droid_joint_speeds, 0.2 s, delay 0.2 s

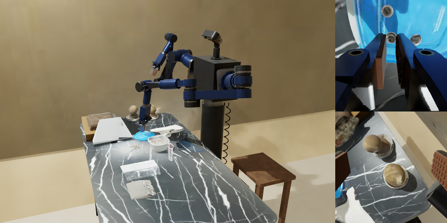R joints -86 72 149 -99 147 46, 233 -503 325, 55 1 -83, -51 -78 -35, 74. L joints -4 115 -21 80 -68 -17, 421 -120 42, 12 -12 -98, 68 73 -1, 9. Camera 894 1678 847, -32 -88 -34, -94 34 0

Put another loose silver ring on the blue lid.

[0.00, 0.00, 0.00, 0.00, 0.00, 0.00, 0.01, 0.00, 0.00, 0.01, 0.00, 0.00, 0.01, 0.91]
